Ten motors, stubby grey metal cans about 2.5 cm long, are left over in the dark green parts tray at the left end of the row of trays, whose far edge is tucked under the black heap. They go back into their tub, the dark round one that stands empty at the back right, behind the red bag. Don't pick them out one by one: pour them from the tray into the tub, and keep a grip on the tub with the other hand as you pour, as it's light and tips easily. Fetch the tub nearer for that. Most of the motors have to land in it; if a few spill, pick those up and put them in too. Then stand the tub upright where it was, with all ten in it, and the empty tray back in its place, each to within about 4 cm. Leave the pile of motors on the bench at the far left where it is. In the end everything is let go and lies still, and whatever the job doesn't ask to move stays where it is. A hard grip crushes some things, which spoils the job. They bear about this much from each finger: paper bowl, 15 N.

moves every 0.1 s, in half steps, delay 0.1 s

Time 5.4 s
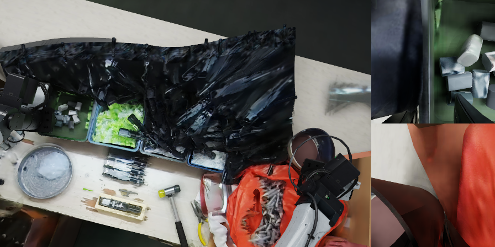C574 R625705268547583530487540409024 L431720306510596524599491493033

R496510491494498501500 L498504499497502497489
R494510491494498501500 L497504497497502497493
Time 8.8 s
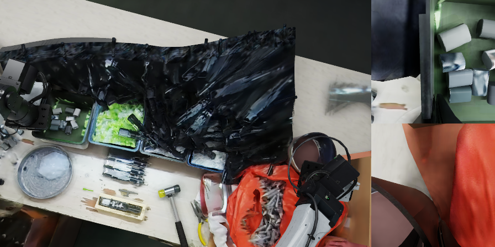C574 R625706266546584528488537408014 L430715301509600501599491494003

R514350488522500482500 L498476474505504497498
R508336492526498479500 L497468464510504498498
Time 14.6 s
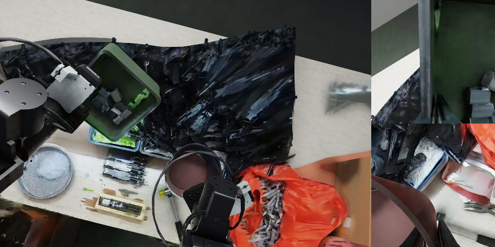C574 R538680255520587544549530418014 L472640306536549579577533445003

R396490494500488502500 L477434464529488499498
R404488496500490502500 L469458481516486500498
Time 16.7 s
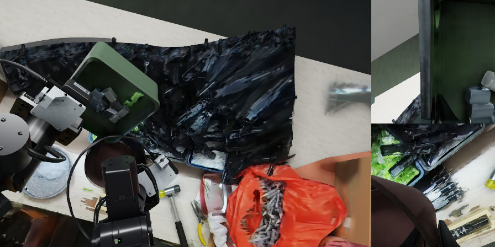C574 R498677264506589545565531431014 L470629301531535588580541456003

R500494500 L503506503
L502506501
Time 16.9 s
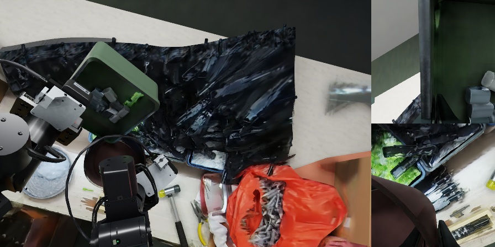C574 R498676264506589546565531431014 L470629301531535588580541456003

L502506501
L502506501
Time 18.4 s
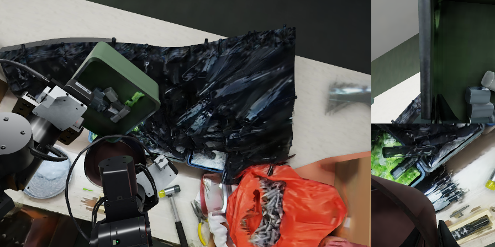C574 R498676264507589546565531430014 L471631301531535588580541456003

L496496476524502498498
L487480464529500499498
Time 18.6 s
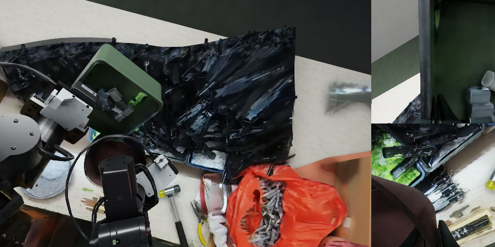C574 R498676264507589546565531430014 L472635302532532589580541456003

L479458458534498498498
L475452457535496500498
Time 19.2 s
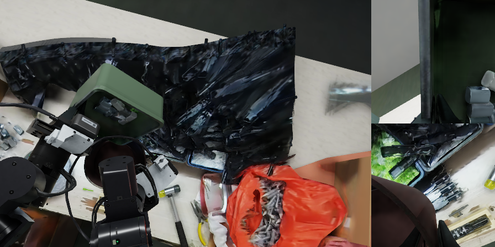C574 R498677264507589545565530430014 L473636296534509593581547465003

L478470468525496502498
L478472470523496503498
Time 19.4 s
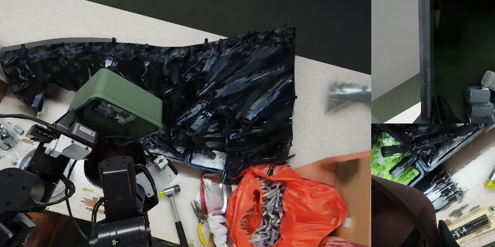C574 R498677264507589545565530430014 L472636294534503594581549469003

L481474472521496503498
L481474474519496504498
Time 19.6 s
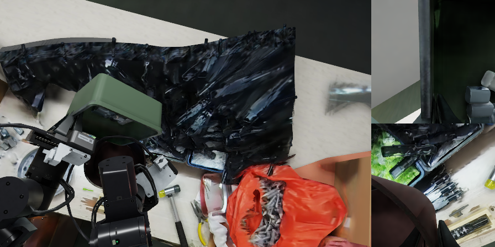C574 R498677264507589545565530430014 L472635293535497594582550471003

L482476476519496504498
L482476478517496504498
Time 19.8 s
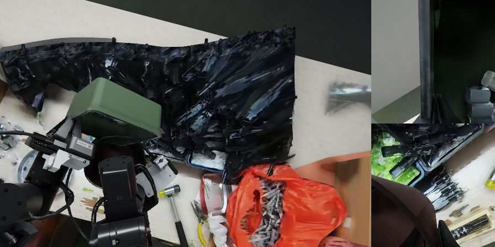C574 R498677264507589545565530430014 L472635292535494594582551473003

L482478478517494504498
L483478479515494504498
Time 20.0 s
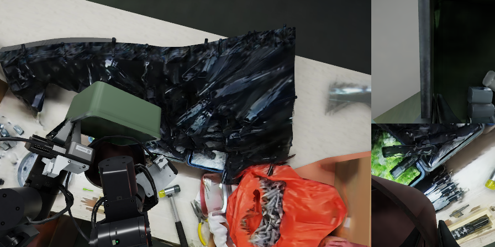C574 R498676264507589545565531430014 L472635290535489593582551476003

L483480479515494503498
L483480481515496503498
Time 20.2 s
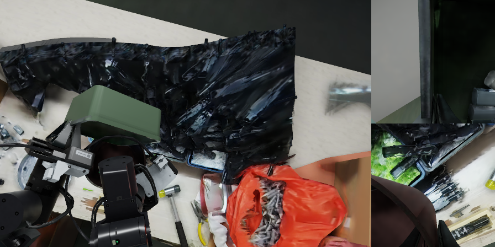C574 R498676264507589545565531430014 L472635289534485593582552478003

L483480481515496503498
L485480481513496503498
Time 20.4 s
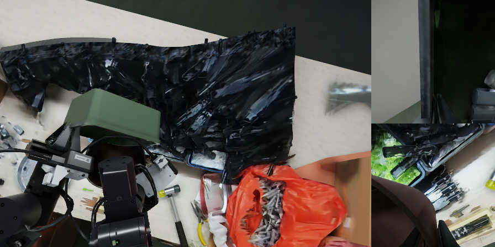C574 R498676264506589546565531431014 L471634288534482592583552480003

L486480483515496504498
L486480483515496504498
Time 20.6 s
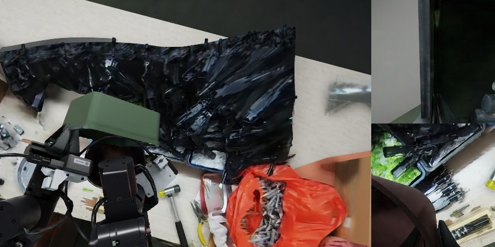C574 R498676264506589546565531431014 L471634287534479592583553481003

L488482482515496504498
R502504500 L490484484515496503498
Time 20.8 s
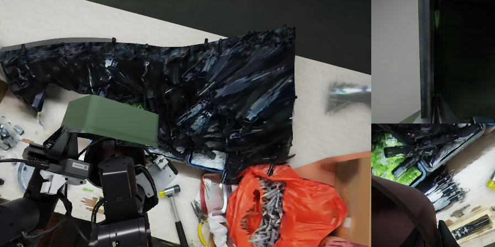C574 R498676264506589546565531431014 L470633286534475591583554484003

R502504500 L492486483515496503498
R502504500 L494490485515498503498
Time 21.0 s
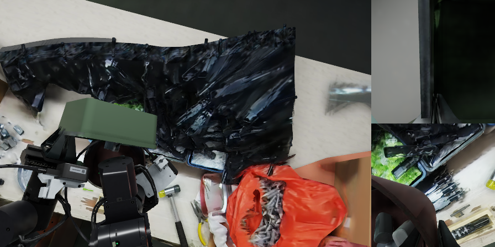C574 R498676264506589546565531431014 L470632285533471590584553487003

R502504500 L497500488514498505498
R500504500 L500506490514496507498
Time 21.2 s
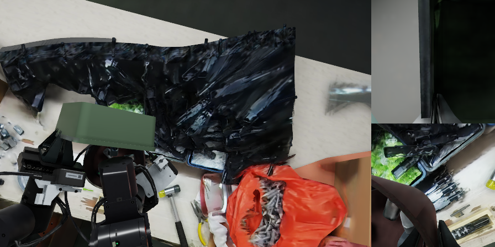C574 R498676264506589546565531431014 L469629283532465588585552490003

R500504500 L504512491514498509498
R500504500 L506518490513498509498
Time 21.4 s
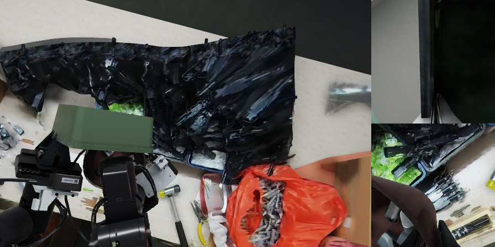C574 R498676264506589546565531431014 L468628283531461587586551493003

R502504500 L508516490515500511498
L511516493511500512498
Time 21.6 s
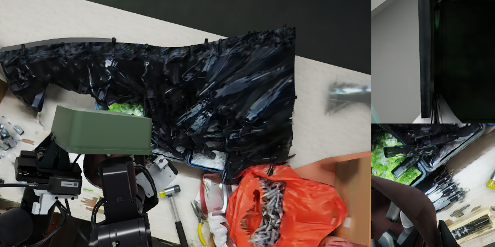C574 R498676264506589546565531431014 L467628281529456585586550497003

L513518495507500513498
L512518499503500512498
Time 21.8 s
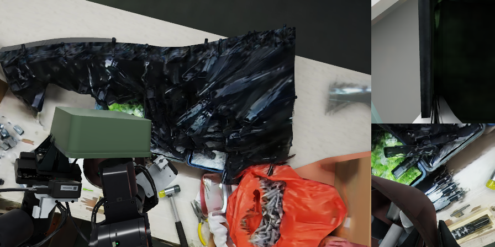C574 R498676264506589546565531431014 L467628281529453583586551499003

L512516499500502510498
L513516501500502510498
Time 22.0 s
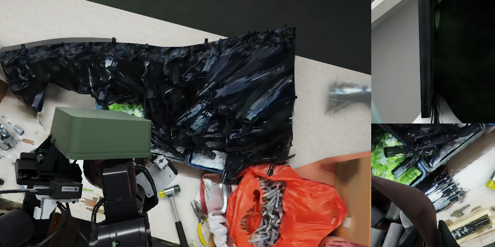C574 R498676264506589546565531431014 L467628280529452583586551500003

L513516501500502510498
L509514502500502508498
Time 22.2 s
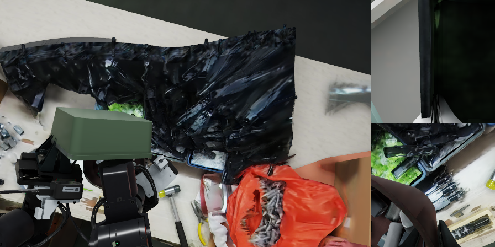C574 R498676264506589546565531431014 L468628280530452583585552499003

L506510501
hold
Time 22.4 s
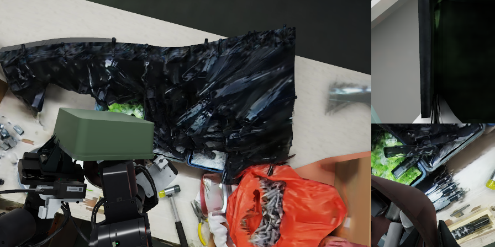C574 R498676264506589546565531431014 L468629280531453582584554499003

hold
hold
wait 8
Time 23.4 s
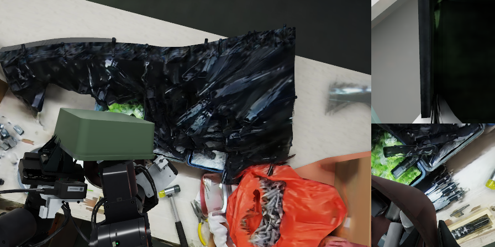C574 R498676264506589546565531431014 L469630281532453583584554499003

R506502499 L501496504494500501498
R511502495 L500492508488500501498
R522504489500504500500 L498476519475500500498
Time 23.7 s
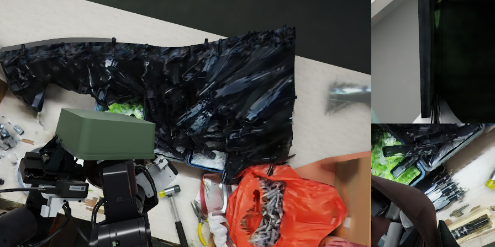C574 R498676263506589545565531430014 L470632281533457584582557497003

R537502483502506500500 L489444521469496493498
R557490480506512499500 L472430529464492488498
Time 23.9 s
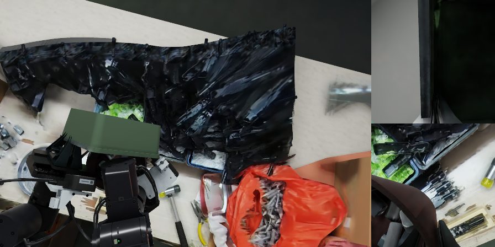C574 R499680262507590543565528429014 L473636284538469587578562488003

R571480470508514498500 L457420533463488482498
R587476467510516498500 L439426544460486479498
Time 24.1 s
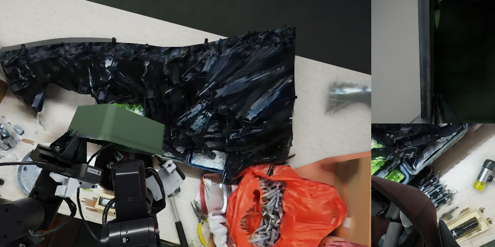C574 R504681260509591541562527427014 L475638286541485590574564477003

R597478468509518496500 L419438559456482480498
R607480474509520496500 L411452567452482481498
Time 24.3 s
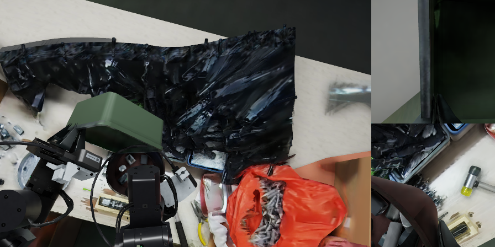C574 R511681258512590542558528423014 L472638290539501592573561469003

R610484480509518494500 L421456564452486479498
R621490483506520492500 L437456565454490478498
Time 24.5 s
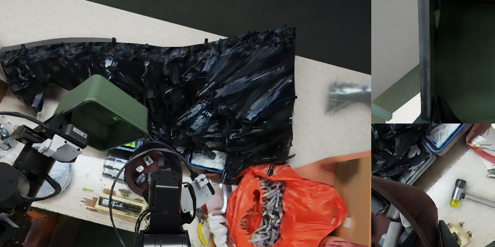C574 R521680256516589543552529420014 L464640295534519592573556462003

R628492484506520492500 L447474568450492481498
R633490487506522492500 L449496560451488483498
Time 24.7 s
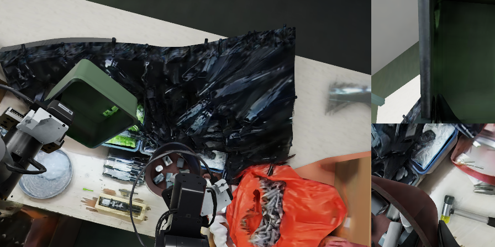C574 R532681255521588542546529416014 L459640300532535588575548454003

R633492488506522492500 L448504548454484480498
R630494493505520495500 L443526520459474477498
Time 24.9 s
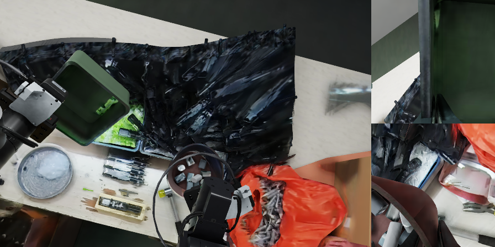C574 R544680254527586542539530413014 L455645304530551581576539448003

R630494500505520497500 L439542502461464474498
R631484507512518497500 L433562487459456475498
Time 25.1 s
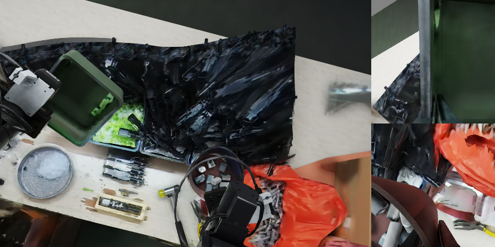C574 R556681252532586539532529410014 L451650305527561574580529447003

R635470513518518498500 L428576484457450475498
R633466513518518498500 L423594479453448476498
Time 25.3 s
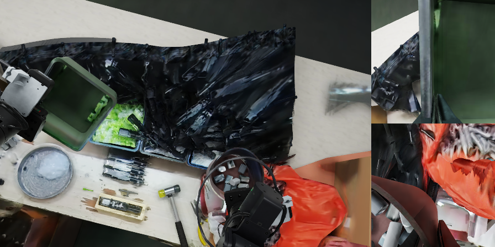C574 R568681251536585538525531408014 L447656303524569569585518451003

R630466512518518498500 L420608476450446479498
R631468514518518500500 L425610477450448479498
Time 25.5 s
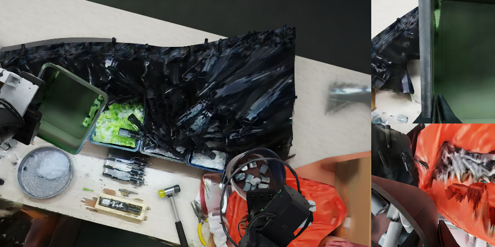C574 R580680251539583539518534408014 L442665300520577560591508460003

R635468513518518500500 L426608477452448481498
R635468513520518499500 L438598480455456486498
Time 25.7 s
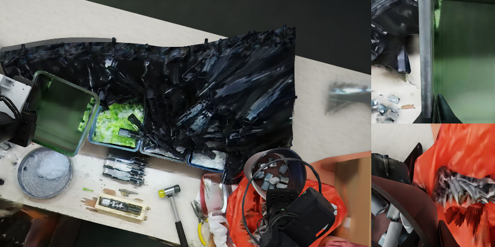C574 R591679251542582539512537408014 L436675298517585550595499470003

R630470510518518500500 L449588484458462489498
R609472509516516500500 L466572494466474496498
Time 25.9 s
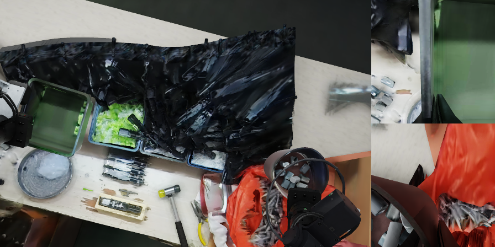C574 R603677251545580539506541409014 L432684295515590540598492480003

R591474509516514500500 L475562500471482499498
R560478510515510501500 L481536509482488502498
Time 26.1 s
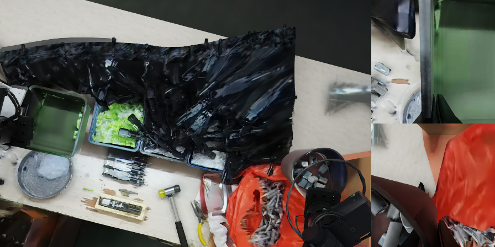C574 R613677251548579539502543410014 L430693293514595529598489486003

R542480511513506501500 L486510518492492502498
R521482509509502502500 L484486520502492501498
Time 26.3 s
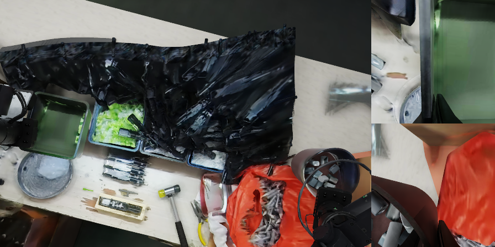C574 R618676251549578539499545411014 L430698292514597521599488488003

R510482508509500502500 L484476520507492502498
R506484507507500502500 L484476518507492502498
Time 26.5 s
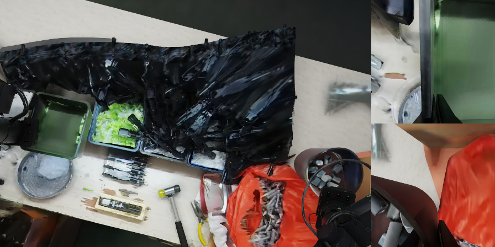C574 R619676252549578539499546411014 L430699292514597520599488488003

R506484507507500502500 L484476518507492502498
R506484507506500501500 L484476518507492502498
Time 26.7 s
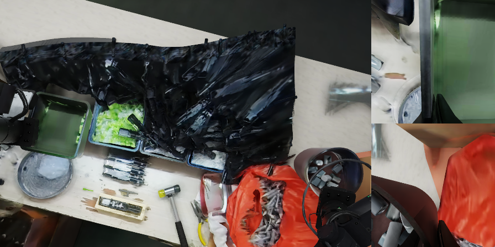C574 R619676252549578539499546411014 L430699292514597520599488488003

R505486505506500501500 L482476519507492502498
R503488503 L483482514505494503498
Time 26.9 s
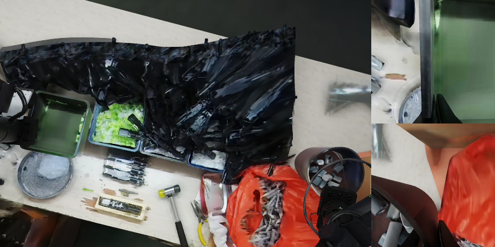C574 R620675252549578540498546411014 L430698293515597522599488489003

R503492503 L487490507503496503498
R500496502 L493496504
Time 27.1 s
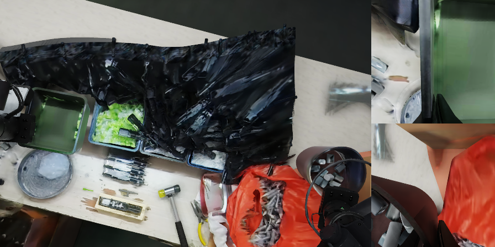C574 R620674252549577541498548412014 L429696294515596523599487490003

L494498501
L496498501
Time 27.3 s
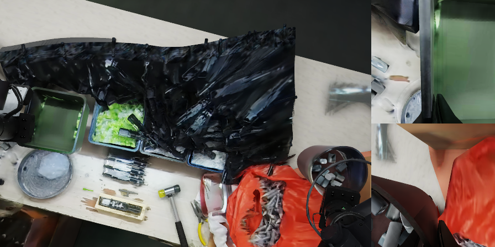C574 R620674253549577541498548412014 L429696295514596523599487491003

hold
hold
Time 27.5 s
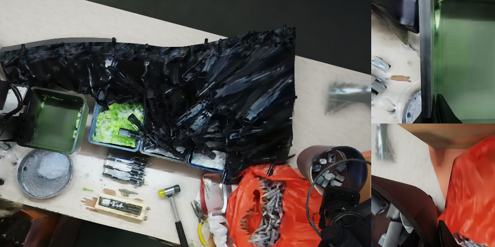C574 R620674253549577541498548412014 L428696295514596523599488491003

hold
hold
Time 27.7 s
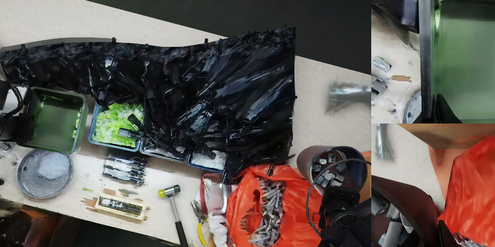C574 R620674253549577541498548412014 L428696295513596523599489491003

hold
R503504505502502500500 L500506500498500500498
R509506512502504500500 L500512500
R517512527504508501500 L500530502492500502498
R526516541508512500500 L502548500486500503498
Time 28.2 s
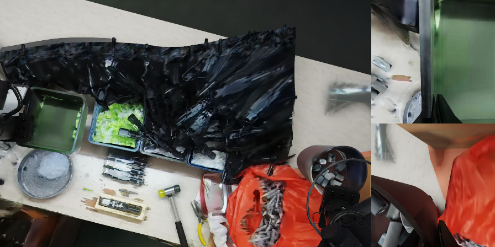C574 R621675253549577541497549413014 L428696295513596523599489491003

R529526551508516500500 L502564500482502502498
R530534557509518502500 L502568500482502502498
